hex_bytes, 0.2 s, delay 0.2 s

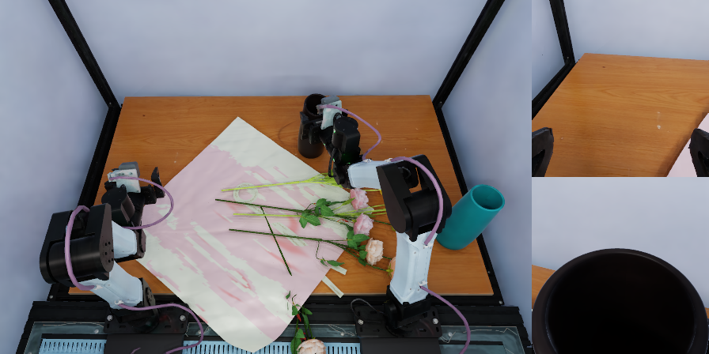R 132 781 706, -30 12 95, 95 -1 30, 82. L -364 836 538, -8 20 98, 100 -2 9, 88. Camera 959, -1 85 53, 100 2 0

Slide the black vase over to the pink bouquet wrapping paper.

7F57EB8038077E680B00084F87C801800800800000
